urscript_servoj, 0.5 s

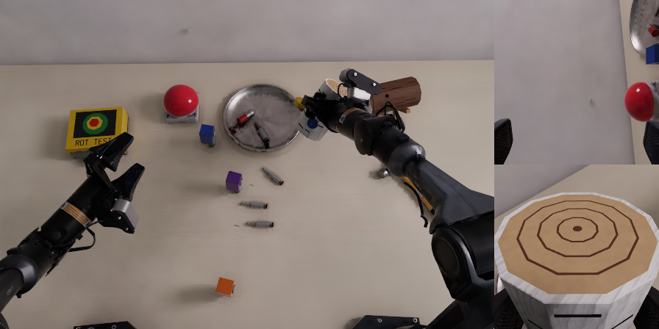R joints 7 106 -68 4 12 33, 477 -173 145, 68 20 -70, -19 -88 -44, 70. L joints 11 83 -20 53 -61 62, 331 215 219, 84 -54 -11, -10 4 -99, 97. Camera 1 1 876, 43 0 -90, -2 -100 0
servoj([0.1269, 1.8478, -1.1876, 0.0771, 0.2157, 0.5703]) # right
rq_move(76) # right
servoj([0.1893, 1.4474, -0.3453, 0.9238, -1.0607, 1.0854]) # left
rq_move(7) # left

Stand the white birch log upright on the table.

servoj([0.2005, 1.7827, -1.3523, 0.3483, 0.4920, 0.5719]) # right
rq_move(128) # right
servoj([0.0692, 1.5570, -0.3929, 0.7753, -1.0899, 1.2026]) # left
rq_move(4) # left
